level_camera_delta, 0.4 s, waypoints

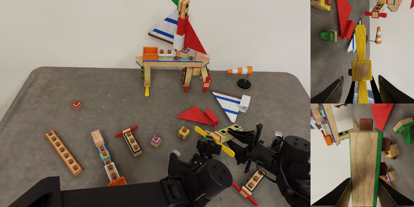R 244 564 341, -57 32 75, -3 91 -41, 32. L 168 541 291, 39 38 84, 6 -92 38, 45. Camera 716, 1 76 65, 100 -1 0

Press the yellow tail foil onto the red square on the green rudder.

R485498512478499517468 L484501489517502524501
